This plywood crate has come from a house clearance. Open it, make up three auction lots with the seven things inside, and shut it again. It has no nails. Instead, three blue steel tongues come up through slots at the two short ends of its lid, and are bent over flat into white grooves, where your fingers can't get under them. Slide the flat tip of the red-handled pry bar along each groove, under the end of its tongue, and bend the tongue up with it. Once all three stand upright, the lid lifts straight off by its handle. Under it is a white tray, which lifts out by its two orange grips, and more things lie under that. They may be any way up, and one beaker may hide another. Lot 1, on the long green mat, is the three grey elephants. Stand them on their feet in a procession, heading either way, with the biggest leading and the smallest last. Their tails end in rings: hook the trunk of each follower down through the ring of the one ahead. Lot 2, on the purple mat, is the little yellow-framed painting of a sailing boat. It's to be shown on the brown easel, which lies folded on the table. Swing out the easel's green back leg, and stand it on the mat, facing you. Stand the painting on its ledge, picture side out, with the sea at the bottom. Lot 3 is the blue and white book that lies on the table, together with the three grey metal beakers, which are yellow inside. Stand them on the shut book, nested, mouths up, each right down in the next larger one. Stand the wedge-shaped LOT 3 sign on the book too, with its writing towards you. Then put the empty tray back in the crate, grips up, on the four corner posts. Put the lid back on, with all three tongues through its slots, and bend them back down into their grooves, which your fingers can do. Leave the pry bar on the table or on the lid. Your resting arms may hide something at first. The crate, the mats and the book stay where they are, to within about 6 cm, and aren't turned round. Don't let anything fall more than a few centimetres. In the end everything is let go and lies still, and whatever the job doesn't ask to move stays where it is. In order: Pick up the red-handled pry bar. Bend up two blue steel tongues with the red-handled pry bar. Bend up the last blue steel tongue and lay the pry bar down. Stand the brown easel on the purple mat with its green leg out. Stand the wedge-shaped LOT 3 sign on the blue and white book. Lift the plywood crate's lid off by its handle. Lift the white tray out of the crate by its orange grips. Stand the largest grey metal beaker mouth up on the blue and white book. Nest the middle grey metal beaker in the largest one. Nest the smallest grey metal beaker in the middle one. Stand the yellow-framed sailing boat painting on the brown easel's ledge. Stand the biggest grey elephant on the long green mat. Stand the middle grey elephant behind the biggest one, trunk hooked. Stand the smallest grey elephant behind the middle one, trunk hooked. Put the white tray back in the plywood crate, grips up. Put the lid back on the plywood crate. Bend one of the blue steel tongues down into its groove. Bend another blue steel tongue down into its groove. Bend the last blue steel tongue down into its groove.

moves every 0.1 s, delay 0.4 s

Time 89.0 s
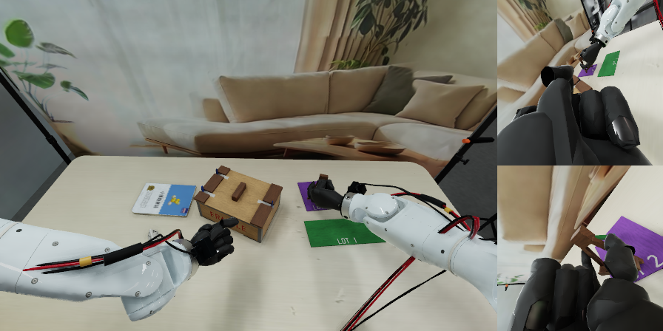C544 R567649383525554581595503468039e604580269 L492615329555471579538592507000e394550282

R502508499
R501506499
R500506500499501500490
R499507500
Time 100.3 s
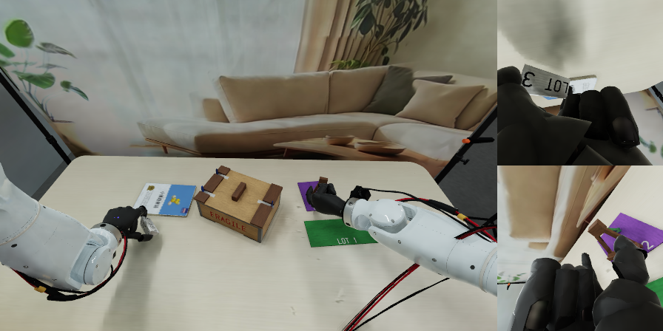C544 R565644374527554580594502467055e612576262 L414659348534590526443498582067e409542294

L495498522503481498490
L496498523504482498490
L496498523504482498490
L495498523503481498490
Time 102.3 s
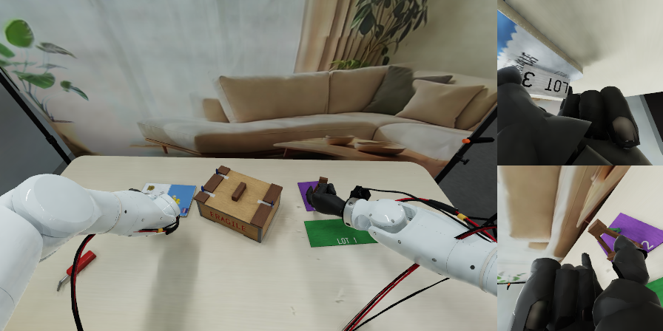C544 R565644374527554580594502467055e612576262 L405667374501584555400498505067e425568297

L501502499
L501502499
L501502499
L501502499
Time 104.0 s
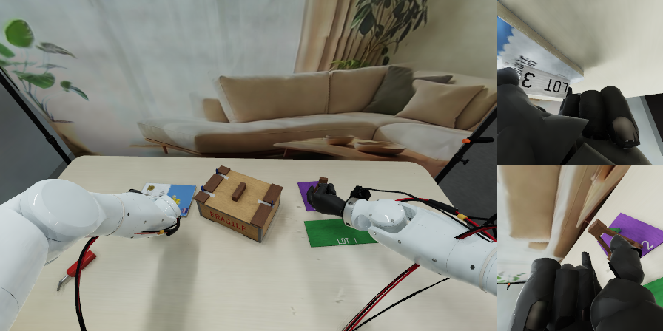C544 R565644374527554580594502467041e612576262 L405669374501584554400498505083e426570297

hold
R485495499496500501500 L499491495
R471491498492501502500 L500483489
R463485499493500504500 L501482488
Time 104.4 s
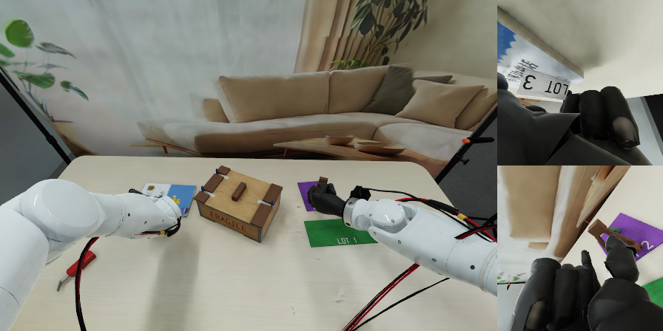C544 R565644374527554580594502467041e612576262 L405668375501584555400498505084e426569297

R462485499493500505500 L503480490
R463486499492501504500 L503477491
R463485500493501504500 L502477492
R462485500493501504500 L502488495
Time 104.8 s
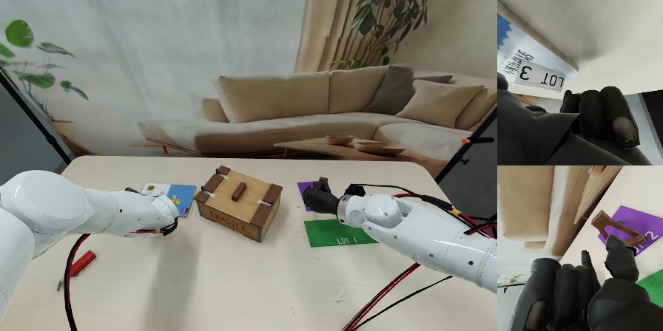C544 R557642373527562574594501465042e611575264 L404663372500583555400497505084e421563297

R463487499492501504500 L501497498
R463487499493500504500
R463489499493501504500
R462490498492501504500
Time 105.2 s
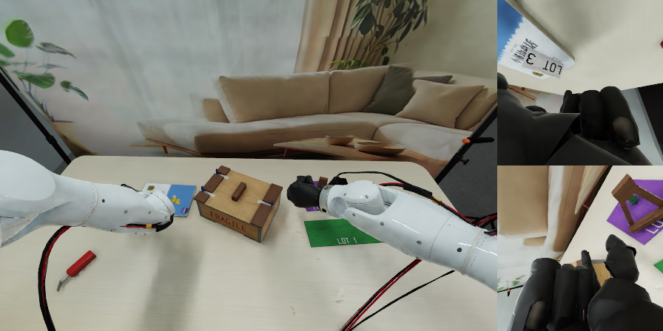C544 R544638372525572564593501462042e608576268 L404655369501583555400498505084e417556297

R462490498492500504500
R463492500492501504500
R463495500491502504500e476511514
R464495499492501504500e475511513
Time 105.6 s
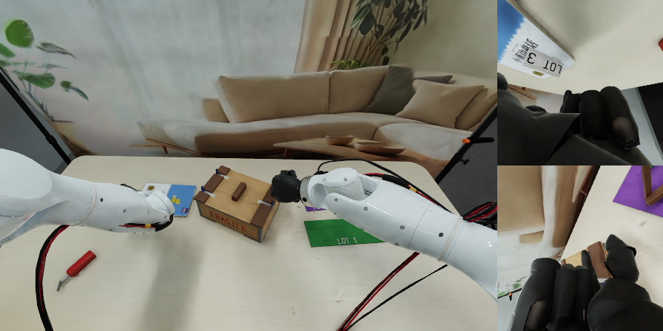C544 R530634371522581554592501460042e602577274 L404655369501583555400498505084e416555297

R464497498492501504500
R464499498491502503500
R466498499492501504500
R478497501496501503500 Le505497502
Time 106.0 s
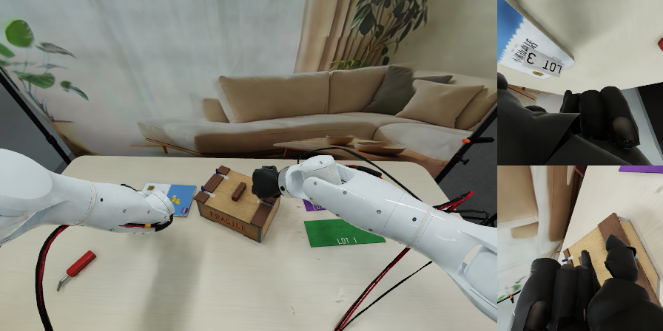C544 R515632371518588543591501459042e593580280 L404655369501583555400498505084e416555297

R484499501497501501500 Le505497502
R483499499496501502500
R482498499496501502500
R486499500497501501500
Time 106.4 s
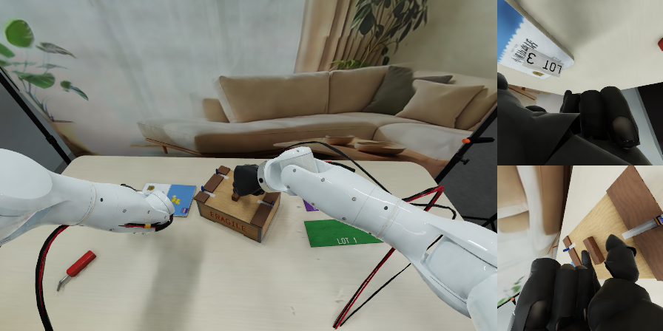C544 R504632370515593533590501457042e585582284 L404655369501584555400498505084e416555297

R488498500498500501500
R490498500498500501500
R492499501498500501500
R491499500498500501500e495494506
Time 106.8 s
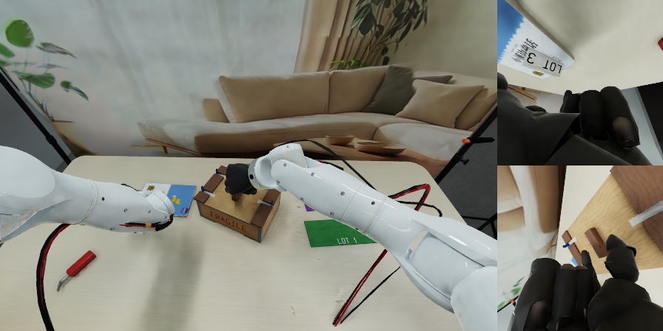C544 R497632369514595527590500456042e580583286 L404655369501583555400498505084e417554297

R491499500e495493506
R493499501499500500500
R496500500
R498499500
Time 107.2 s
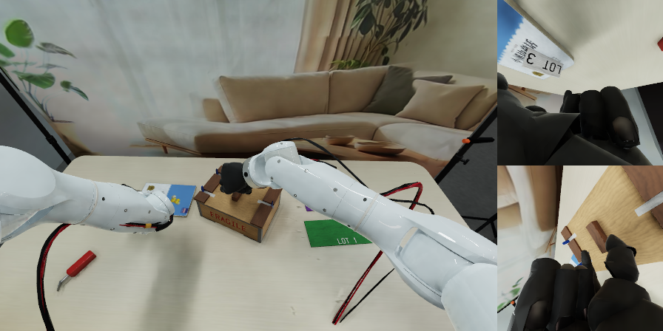C544 R494632369512596524590500456042e577583288 L404655369501583555400498505084e417554297

hold
R498499500
R498499500
R498499500
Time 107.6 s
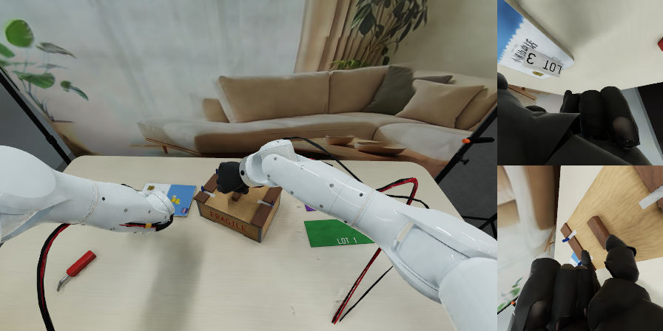C544 R493632369512597523590500456042e576581289 L404655369501583555400498505084e418554297

hold
hold
hold
R502509504
R504517506
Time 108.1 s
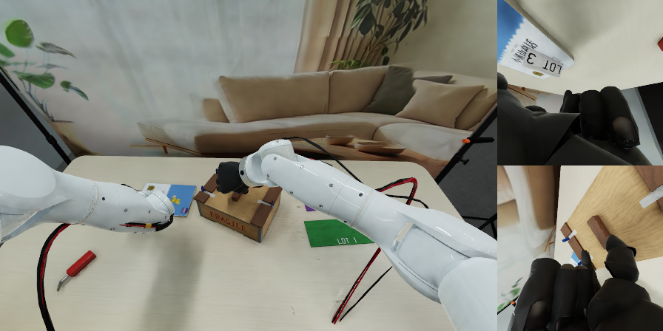C544 R492632369512597523590500456042e576582289 L404655369501583555400498505084e418554297

R505520506500501500500
R503513503
R502511501
R501511501
R501512500
R500510500
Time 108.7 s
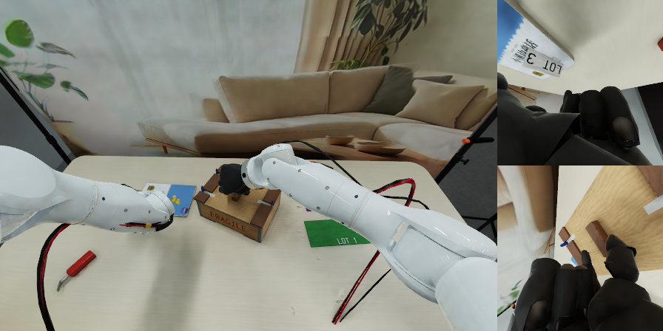C544 R494637372512597523589500455041e575582289 L404655369501583555400498505084e418554297

R500507500
R500507500
R501508500
R501509500
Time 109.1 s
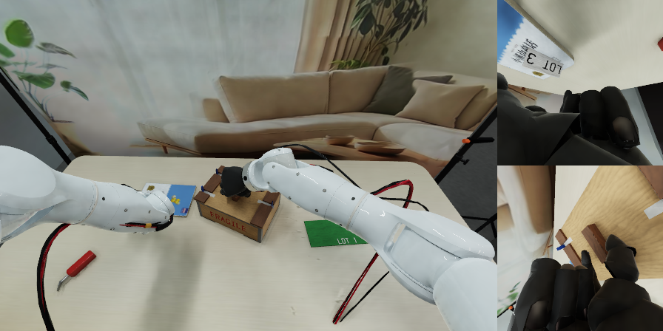C544 R494641373511597524589500455041e574583289 L404655369501583555400498505084e418554297

R500507500
R499504499
R499502498
R500502499
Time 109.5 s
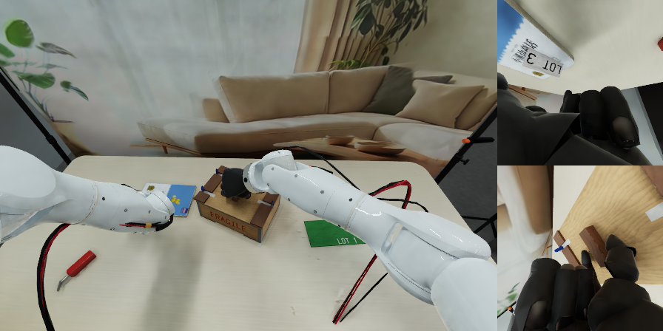C544 R494643373511597524589501455041e573583289 L404655369501583555400498505084e418554297

R500502499
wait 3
R500500500500500500460
R500500500500500500460
R500500500500500500487
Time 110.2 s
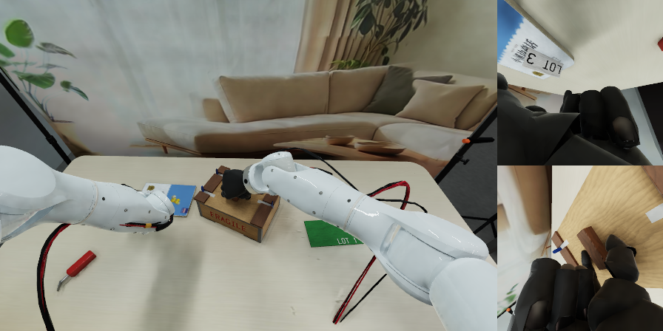C544 R494644373511597523589500455041e573583289 L404655369501583555400498505084e418554297

R500500500500500500487
R500500500500500500487
R501492500
R501485499
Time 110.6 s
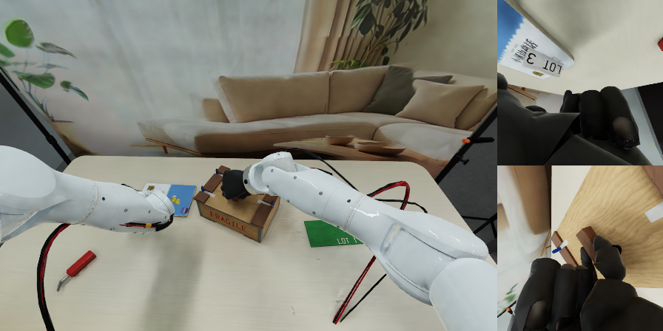C544 R494644373511597523589500455017e573583289 L404655369501583555400498505084e418554297

R501474501
R500468502
R509472494501498501490
R519479486501497500490
R528490481500496500490
R528495478500495500490
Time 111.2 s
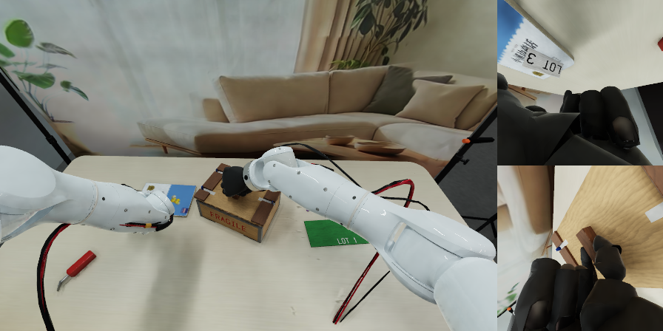C544 R495637372512597522589499455017e577582288 L404655369501583555400498505084e418554297

R527498479500496500490
R526498479501495500490
R527498478500495500490e531487484
R527499480500496500490e529486485
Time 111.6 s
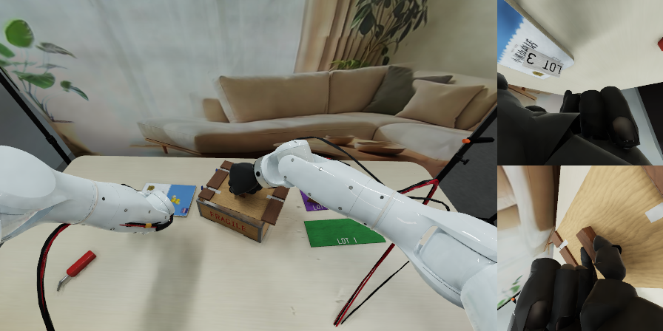C544 R504631365510597523592500460017e587579285 L404655369501583555400498505084e418554297

R527498480501495500490
R528497478500495500490
R527498479500496500490
R527499479500495499490
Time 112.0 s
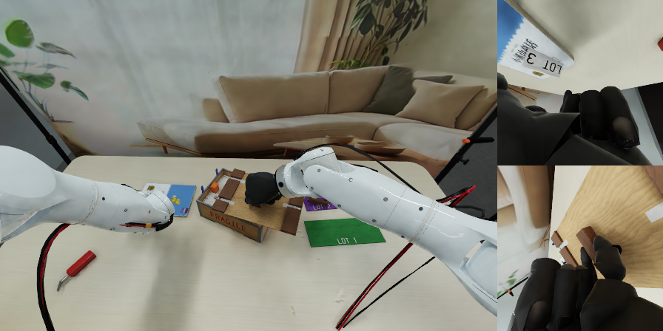C544 R514631356508597524594500467017e599576277 L404655369501583555400498505084e418554297

R528499477500495500490
R527499479500496500490
R527501479500496500490
R527502478500495500490
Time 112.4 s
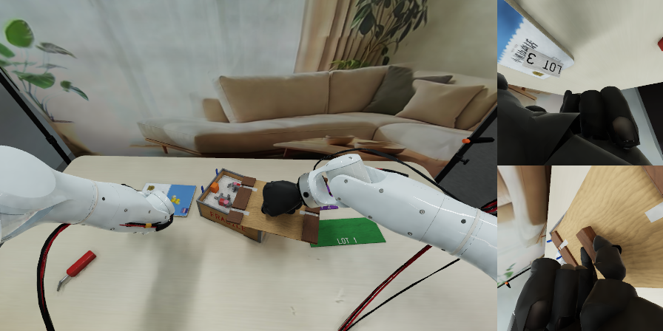C544 R525631347506597525597500474017e609572269 L404655369501583555400498505084e418554297

R527503479500496499490
R526507480500496500490
R526511479500496500490
R526513480499497499490
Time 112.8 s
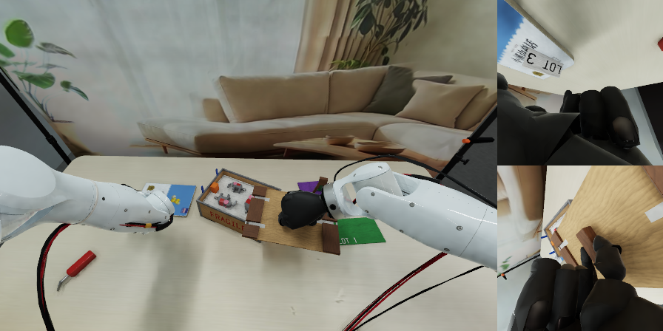C544 R536631338504597526598501481017e616567261 L404655369501583555400498505085e418554297

R524513480499496500490
R525514480500496500490
R526515481500497499490
R525515480499496500490
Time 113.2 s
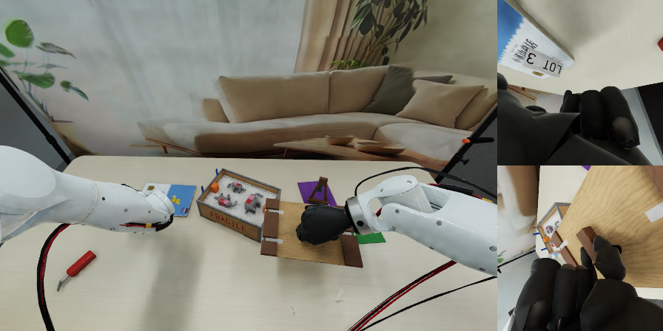C544 R546635330503597526599500487017e621562253 L404655369501583555400498505085e418554297

R526516480499496500490
R526516482499497499490
R526515481500497500490
R526515480500496500490
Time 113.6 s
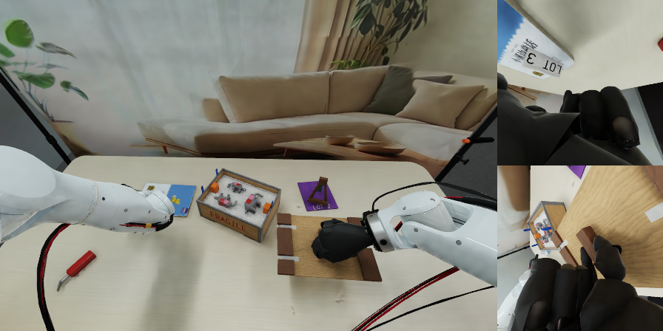C544 R555640322501596526600501494017e623559246 L404655369501583555400498505085e418554297

R527516480499497499490
R524517482499497500490
R524520482500497500490
R522520484500498499490
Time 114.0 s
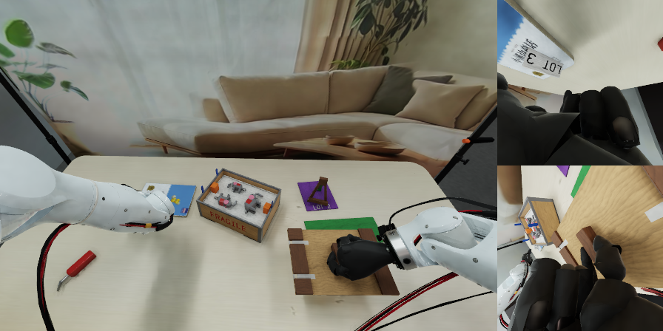C544 R564646315499596527600501500017e624557243 L404655369501583555400498505085e418554297

R514521490
R506520496
R502519498
R502515499499499500490
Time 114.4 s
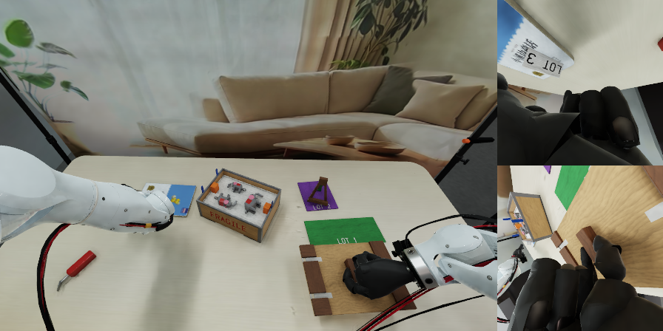C544 R573653307498596527600501505017e625557240 L404655369501583555400498505085e418554297

R502511500
R500508501
R500508500
R500508500
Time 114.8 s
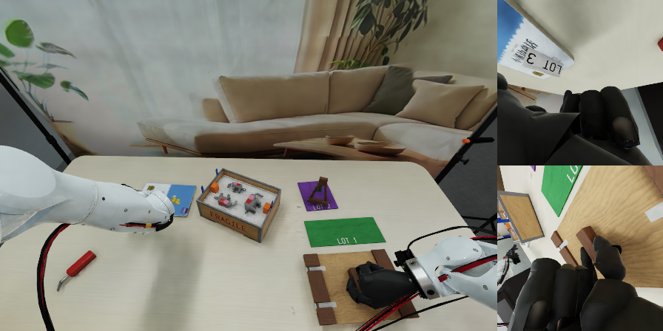C544 R576661305498597526600500506017e624559242 L404655369501583555400498505085e418554297

R500507501
R500507501
R500507501
R500504501
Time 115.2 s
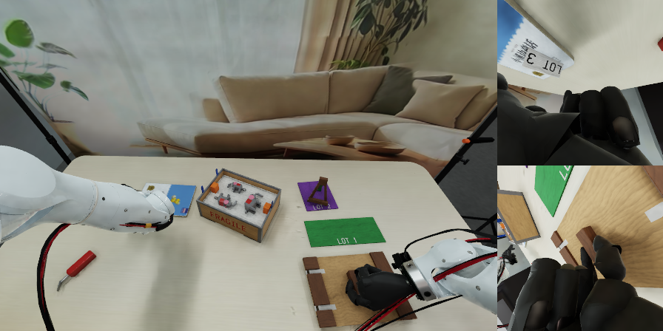C544 R576665305498597525600500507017e623562243 L404655369501583555400498505085e418554297

hold
hold
hold
R500500501501501500526 L500500500500500500460
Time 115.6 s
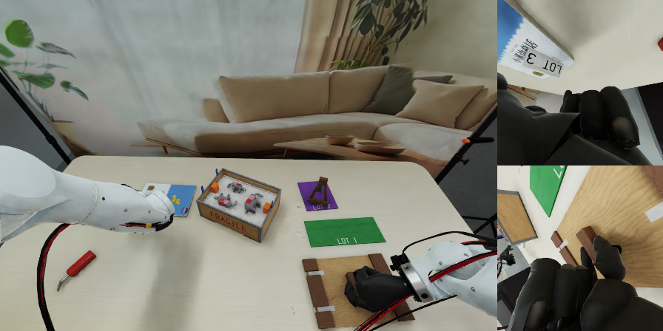C544 R576667305498597525600500507017e623563244 L404655369501583555400498505085e418554297

R500500501501501500526 L500500500500500500460
R500499499500500500515 L500500500500500500486
hold
hold
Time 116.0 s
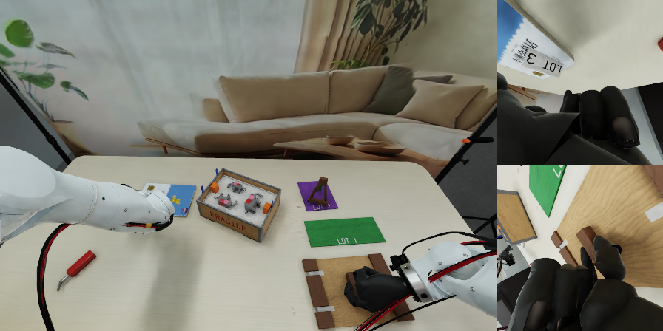C544 R576667305498597526600500506019e623563244 L404655369501583555400498505062e418554297

hold
hold
R500486497 L507496501498506502500
R500471494500501500500 L514491503497511503500
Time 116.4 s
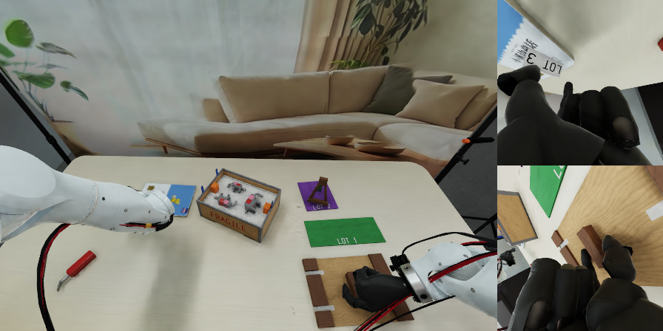C544 R576667305498597526600500506036e623562244 L404655369501583555400498505044e418554297

R500470496 L514491503497511503500
R491476506501509502500 L515491502496513504500
R483478515501516503500 L519489503494516505500
R480481517501517503500 L522487504494517505500
R480485518500517503500 L521486504495517505500
R480487518500518503500 L520487503494517506500
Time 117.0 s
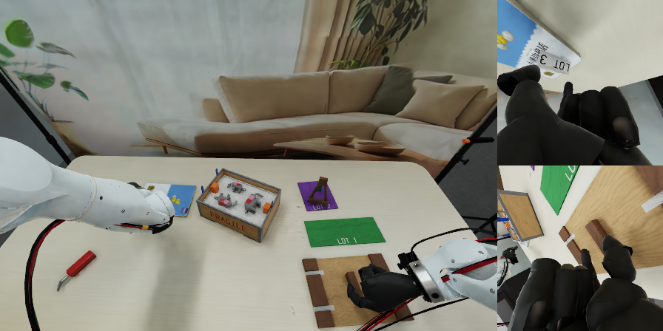C544 R575657305499597526600501499036e625557239 L410651370506586551403494522044e418549298

R480487519501518503500 L520486503494517506500
R479487518500518503500 L520486504495517505500
R479487518500518503500 L520487504495517505500
R477487518501517503500 L520488504494517506500
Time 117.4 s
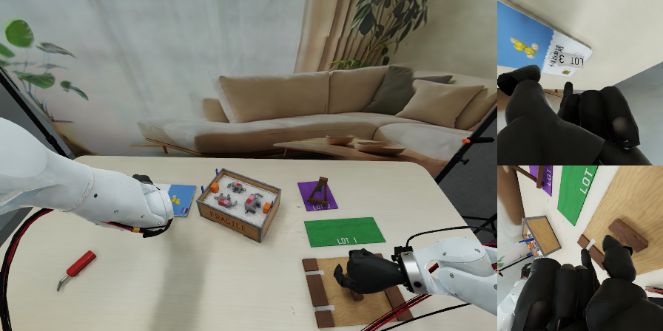C544 R567650313502596526596505472036e625554237 L420646372511591541412489547044e421541299

R477487518501517503500 L520489504495517506500
R476486519500517504500 L519490505495517505500
R476486520501517504500 L519491504494517505500
R477486520501517503500 L519491505495517506500
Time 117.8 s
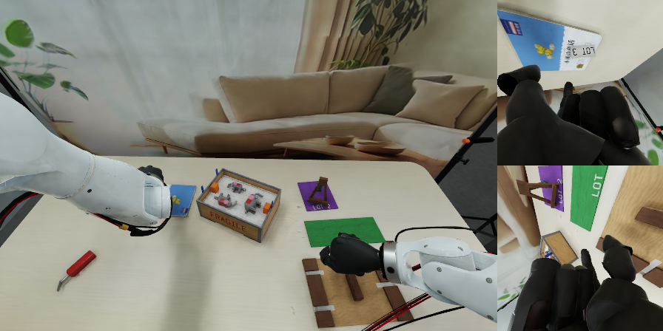C544 R561645321507596526584509446036e625556239 L429641374513594530428488569044e426533300

R476486519500517503500 L519492505495517506500
R476485520501517504500 L519494505495517505500
R475485520501517504500e486527520 L519493507496517505500
R476486520501518503500e483530522 L519494507495517506500
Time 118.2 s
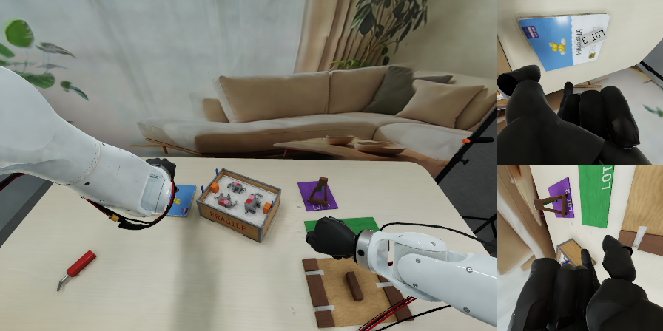C544 R553640329510597524566512426036e623561244 L438637376512597519449489586044e433527300

R475486519501518504500 L519495507495517506500
R475487518500517504500 L519495508496517505500
R477487521501518504500 L519497507496517505500
R477486522501518504500 L519497507495517506500
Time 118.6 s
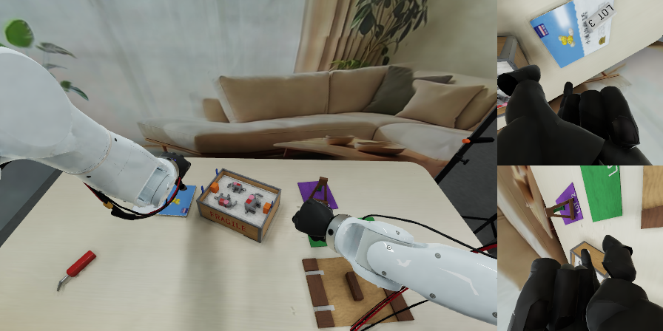C544 R546635337512597522546514412036e619569251 L446636377509599510471493595044e439524299

R477486521500518504500 L520498507495517506500
R486491513501510502500 L520499508496517505500
R493497505 L520499507496517505500
L518499507496515505500
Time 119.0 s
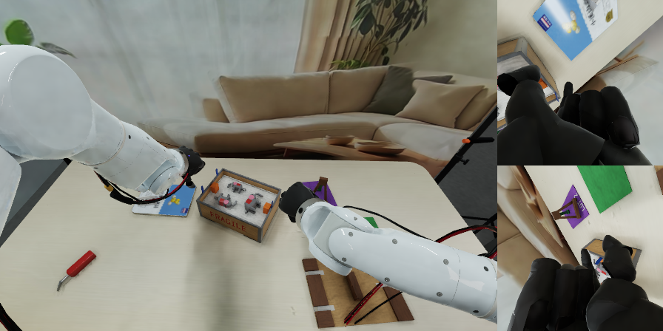C544 R537629346514597519516517403036e609580263 L456635379502600499500501600044e446524300

L515499507496513504500
L512499506497510503500
L506499504499505502500
L506500503499505502500
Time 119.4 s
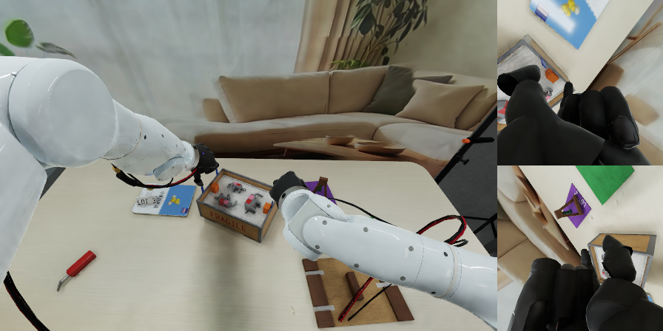C544 R533627349513597519507518402036e602583269 L465635381493600493524509597044e451526300

L506501502498506502500
L507500503499506501500
L506499503499505502500
L507500502499505502500
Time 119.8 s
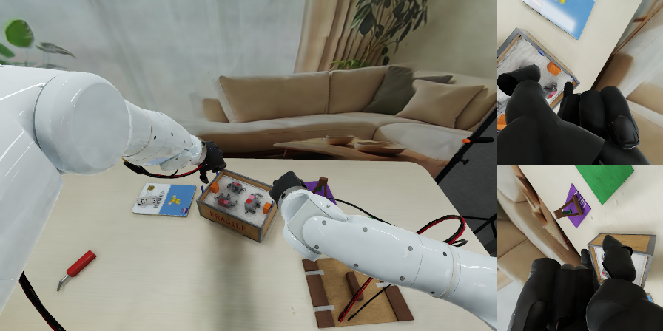C544 R533627349514597519507518402036e602583269 L468634382489599490534513593044e453528300

L507500503499506502500
L503500502499504501500
L501499502
hold
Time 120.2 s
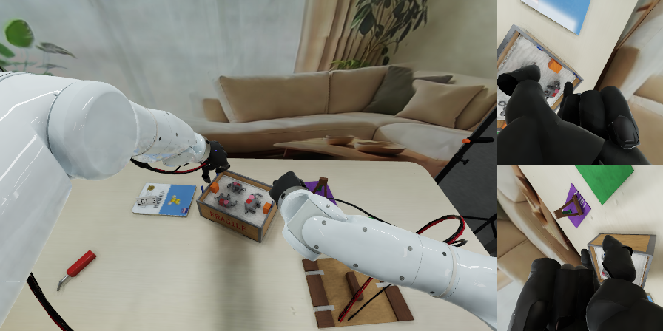C544 R533627349514597519507518402036e602583269 L471634383486598489541516590044e454530301

hold
hold
R497498503e497503501
R489495510503501501500e489510503
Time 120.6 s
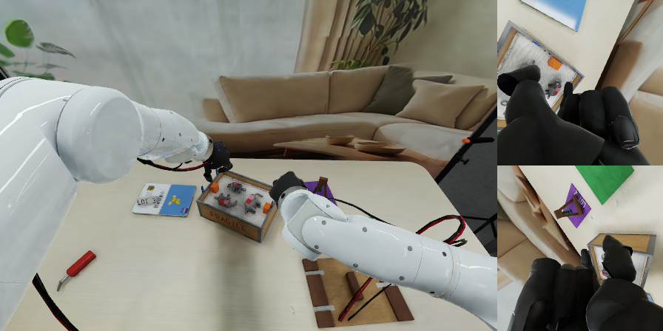C544 R533627349514597519507518402036e601584269 L472634383484598488544517588044e455531301

R479491518506502503500e477520504
R473490522507503504500e466529504
R471491525506506504500e456535501
R474496523504509505500e447537497
R479503518501512506500e442536491
R487513511498515505500e439532485
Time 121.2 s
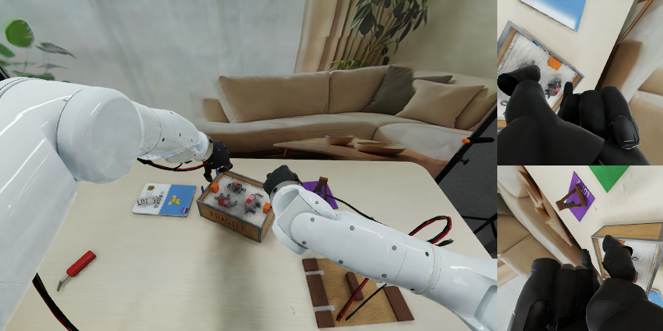C544 R526623357512596527505526404036e592591270 L472634383484598488544517588044e455532301

R491522503494515504500e440527481
R495530495491514503500e445520479
R497532490490512502500e453514480
R498529487490509501500e465508483
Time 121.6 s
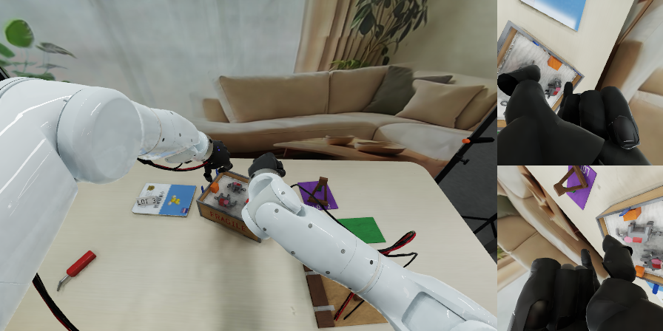C544 R518622365512595530487531406036e571604268 L472634383484598488544517588044e455532301

R499520490493505501500e479504489
R500509496497502501500e492502495
R501503499
hold
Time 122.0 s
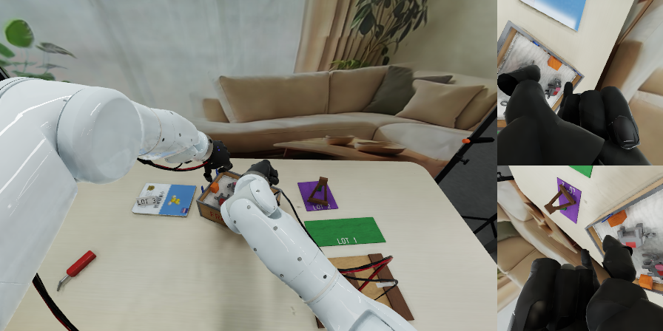C544 R516632362514598516471520406036e553610262 L472634383484598488544517588044e455532301

hold
hold
hold
hold
